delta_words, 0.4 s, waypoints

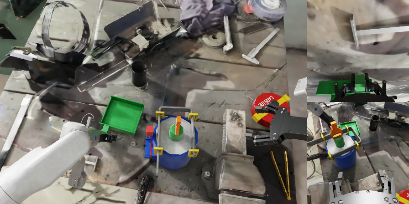R 247 607 261, -73 57 37, 46 0 89, 71. L -160 848 325, 13 90 42, -96 0 29, 18. Camera 879, 0 89 46, 100 0 0

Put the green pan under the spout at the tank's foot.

R right 0 L right 16 near 64 ccw 9 close 18
